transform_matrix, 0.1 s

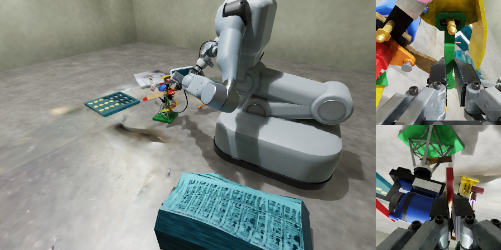R 379 -68 266, 41 50 -76, -87 46 -17, 5. L 394 21 306, 69 -63 -34, -21 -63 75, 10. Camera -277 1069 770, 41 -73 -54, -87 -49 1
right matrix: -0.268 -0.872 0.409 0.379 -0.735 0.460 0.498 -0.068 -0.622 -0.167 -0.765 0.266; gripper: 0.005
left matrix: 0.689 -0.209 0.694 0.394 0.449 -0.629 -0.634 0.021 0.569 0.749 -0.339 0.306; gripper: 0.010

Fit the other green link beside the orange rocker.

right matrix: -0.267 -0.873 0.409 0.379 -0.736 0.458 0.498 -0.068 -0.622 -0.168 -0.765 0.266; gripper: 0.000
left matrix: 0.687 -0.209 0.696 0.393 0.451 -0.629 -0.634 0.022 0.570 0.749 -0.338 0.306; gripper: 0.000
